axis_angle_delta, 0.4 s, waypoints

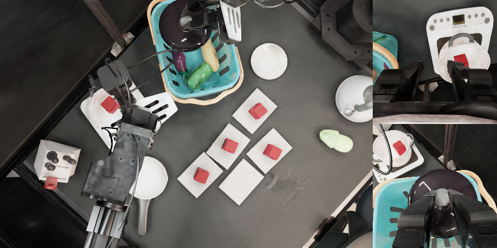R 297 -110 210, 49 60 -63, 77 -64 0, 25. L 243 95 150, 21 -9 -97, 34 94 -1, 47. Camera 153 60 781, 0 -2 -100, -74 -67 1

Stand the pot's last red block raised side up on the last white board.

right position: 0.0 0.0 0.0; rotation: 0.85 -0.53 -0.02 0.1; gripper: 0.0
left position: 8.3 4.1 -2.8; rotation: 0.00 -0.15 0.99 17.8; gripper: 4.8
